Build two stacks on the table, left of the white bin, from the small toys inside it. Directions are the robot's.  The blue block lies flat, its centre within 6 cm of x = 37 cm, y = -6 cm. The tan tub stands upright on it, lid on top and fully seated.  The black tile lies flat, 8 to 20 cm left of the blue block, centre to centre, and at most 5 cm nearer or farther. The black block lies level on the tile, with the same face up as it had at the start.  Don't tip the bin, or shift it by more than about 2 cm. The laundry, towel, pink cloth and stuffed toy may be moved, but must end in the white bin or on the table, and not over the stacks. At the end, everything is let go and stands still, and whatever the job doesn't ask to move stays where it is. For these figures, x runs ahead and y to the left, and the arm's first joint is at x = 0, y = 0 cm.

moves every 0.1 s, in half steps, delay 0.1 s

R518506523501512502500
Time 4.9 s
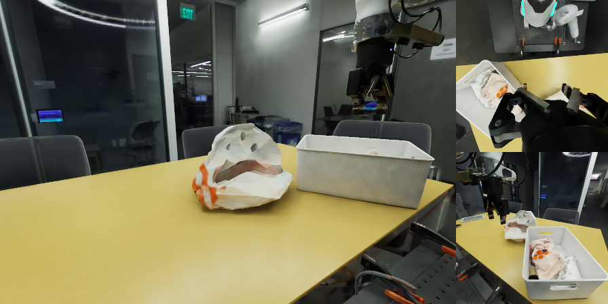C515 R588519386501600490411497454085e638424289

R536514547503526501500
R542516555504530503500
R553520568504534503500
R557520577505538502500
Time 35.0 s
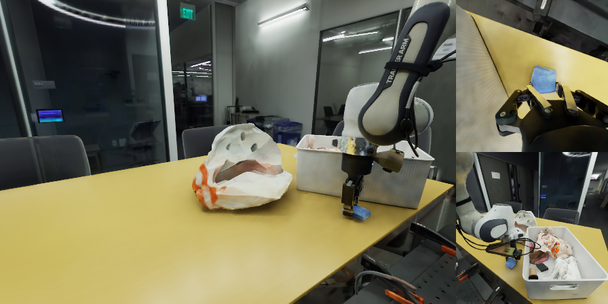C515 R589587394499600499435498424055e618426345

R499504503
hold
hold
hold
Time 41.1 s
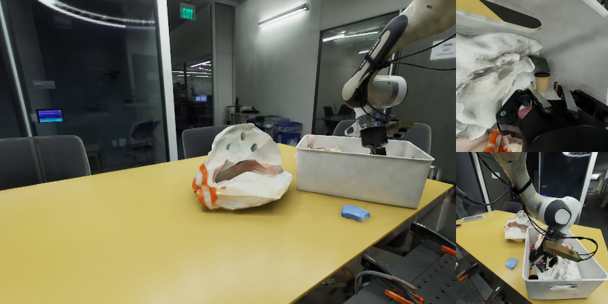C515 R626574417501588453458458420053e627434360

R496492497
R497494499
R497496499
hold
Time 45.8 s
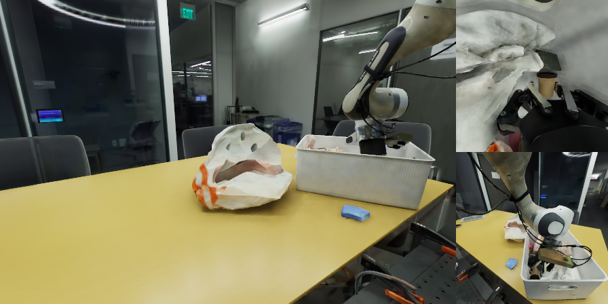C515 R625583416502591459456464418053e627436363

R500500500500500500500
hold
hold
hold
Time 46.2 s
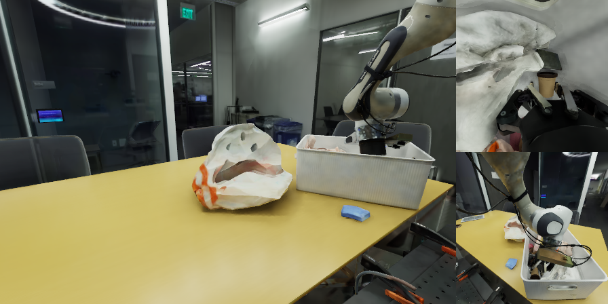C515 R625584417502592460455465418053e627436362

R502496499505498497460
R504494500510496493460
R504494500510496493460
R505494496508496494460
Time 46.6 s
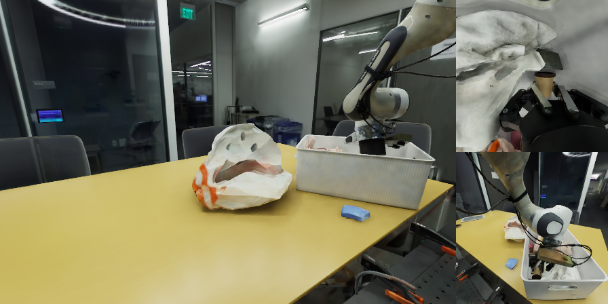C515 R625584417503592461455467417040e627435362

R505492496506496495460
R505492496506496495460
R505492496506496495490
R505492496506496495490
R505492496506498495490
R505492496506498495490
R505464497506498495490
R509434500506498495490
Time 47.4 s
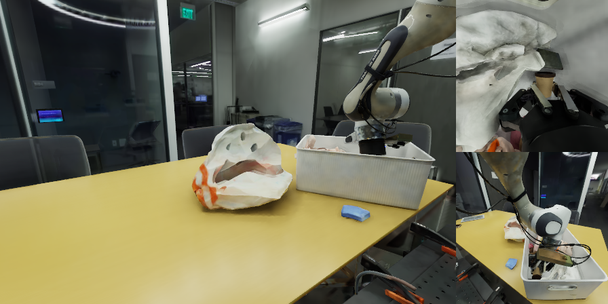C515 R625584417503593462455468417040e627435361

R508394503506500495490
R508358503507502492490
R507326501507504492490
R503356496505504493490
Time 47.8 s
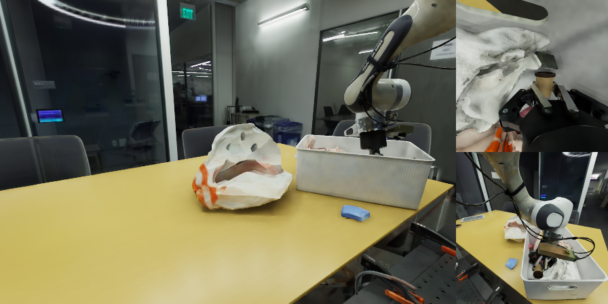C515 R625575419504593464455470416040e627432356

R500352496507506492490
R497348493505508493490
R493334495505510493490
R469330491507512492490
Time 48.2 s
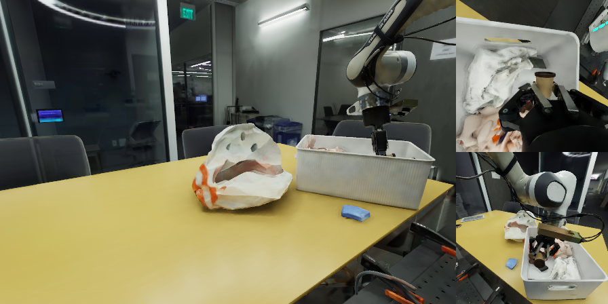C515 R625556421506594467452474417040e626425344

R444332485510514493490
R419372475510512493490
R406412465508510494490
R403444460506510495490
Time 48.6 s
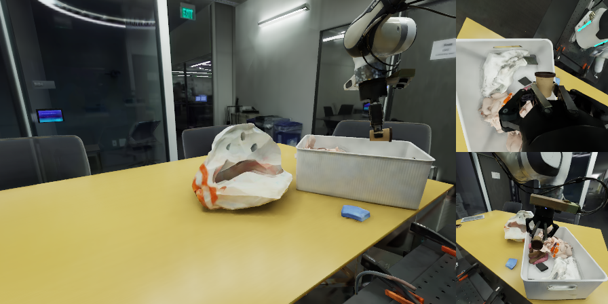C515 R618536421508596472446480418040e624422333

R432466464503508496490
R435478462503508496490
R433484461503510496490
R420484459504510498490
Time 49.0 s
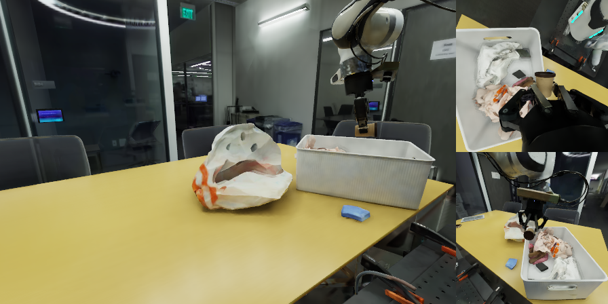C515 R605534418509596473444483419040e622421329

R435482462504508498490
R432484464505508497490
R430488465507508497490
R418490464510508497490
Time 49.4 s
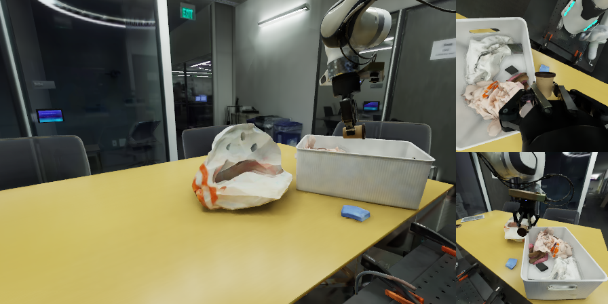C515 R594534414510596473441484421040e621421329

R435490471508506498490
R434500474510508497490
R433510477510510497490
R424522477510510497490
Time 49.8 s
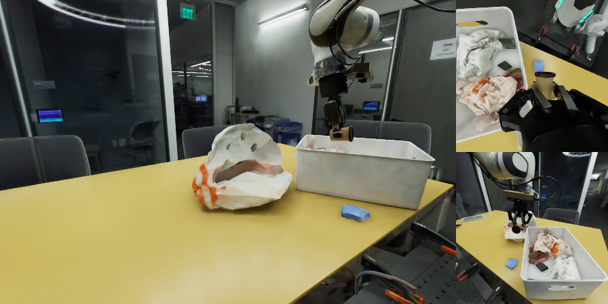C515 R583535410511596475439487422040e619421328

R439518480508508498490
R445532482508508498490
R449546487508510498490
R448558489510512497490
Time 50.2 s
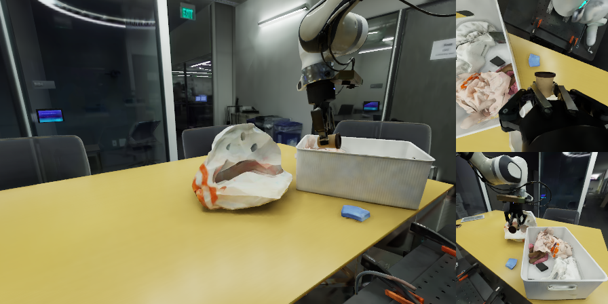C515 R573540407512597478436490424040e617422330

R460546490507508497490
R471554496507508497490
R481562502509506496490
R487574506510506493490
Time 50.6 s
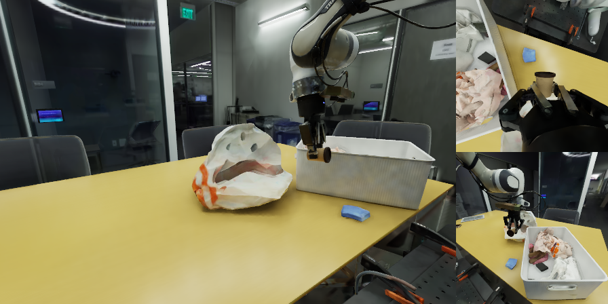C515 R566550405510597478432491427040e614423335

R494558505510504493490
R497564508510504493490
R501568511510504493490
R504574513510506493490
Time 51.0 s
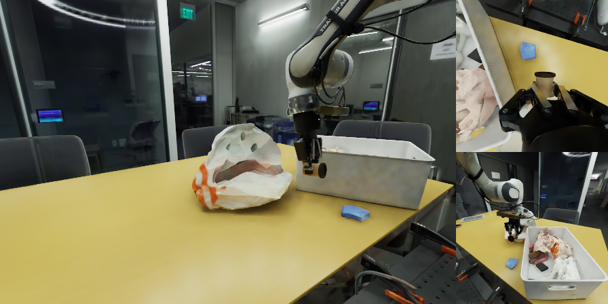C515 R564562406512597480430494429040e612426343

R505560511508504494490
R508554512508502494490
R509544514509502496490
R509538514509502496490
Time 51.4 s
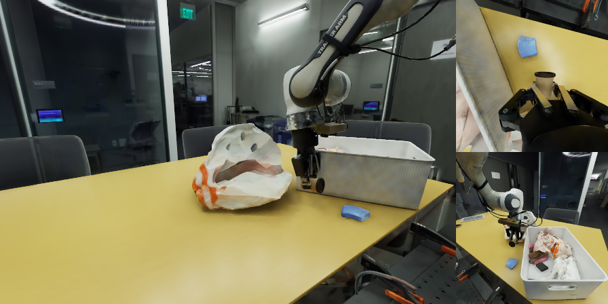C515 R564573406512597481428496431040e610430350

R509532514509500496490
R508520512509500496490
R508514512509498496490
R507508510507498497490
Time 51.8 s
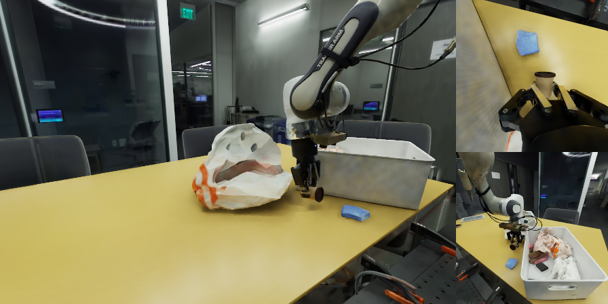C515 R564580406513597481427496432040e608432354

R508506512507498497490
R508506512507498497490
R508508512507498497490
R506508513507498497490
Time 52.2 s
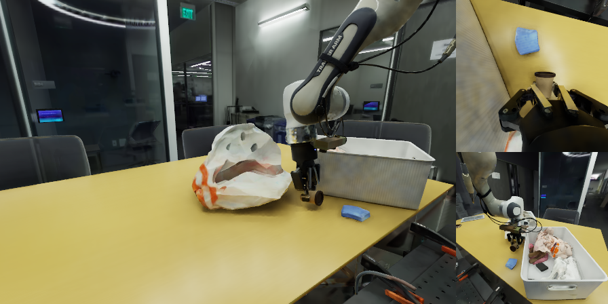C515 R564583406512597481427496432040e608434356

R506504513507498497490
R506498513507498497490
R507492514507498497490
R507488514507498497490
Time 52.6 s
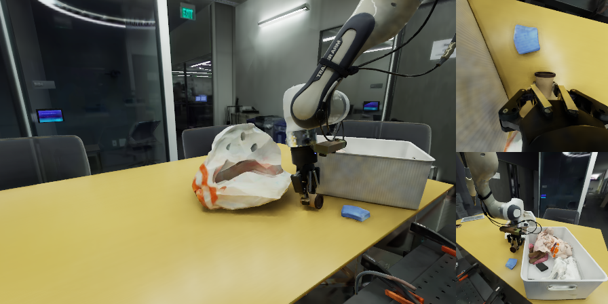C515 R564585405512597481427496432040e607435357

R507486514507498497490
R503486512507500497490
R503486507
R503488505
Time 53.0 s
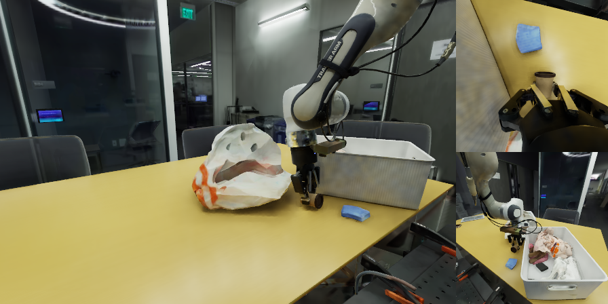C515 R565585407514598484427499431040e607435357

R503490501
R504494498
R505498496
R505502493
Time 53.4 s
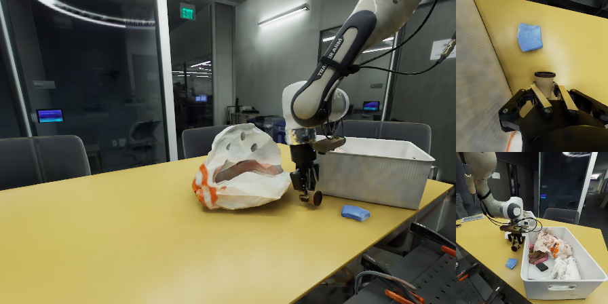C515 R564583408514598486427500432040e607434356

R505502493
R504502494
R503500496
hold
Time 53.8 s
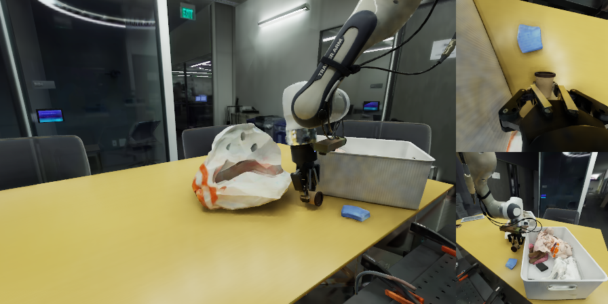C515 R565584407514598485427500432040e607434356

hold
hold
R502498499499500498530
R502498499499500498530
R502498499499500498530
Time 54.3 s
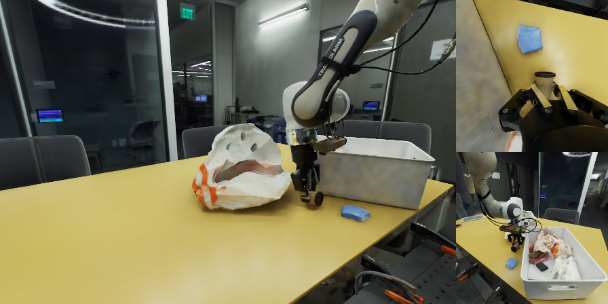C515 R565584407514598485427500432044e607434356

R502498499499500498522
R500490500510500511513
R498480501522500523500
R496482502534500533500
